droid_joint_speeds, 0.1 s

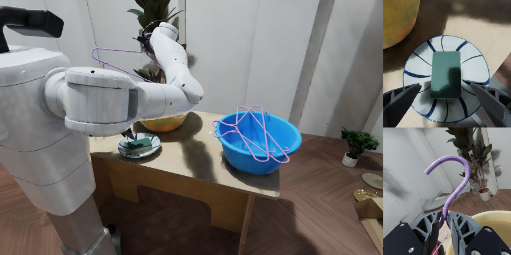R joints -20 -77 44 -70 93 41 -15, 644 109 429, 60 75 -30, 57 -65 -50, 14. L joints 3 -40 22 -119 -107 36 35, 377 64 98, 31 -29 -91, -69 -73 0, 78. Camera -286 -516 637, 79 33 -51, 38 -92 0

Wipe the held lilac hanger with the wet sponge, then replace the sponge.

[0.06, -0.01, 0.01, 0.02, 0.00, 0.03, -0.01, 1.00, 0.00, 0.00, 0.00, 0.00, 0.00, 0.00, 0.00, 0.00]
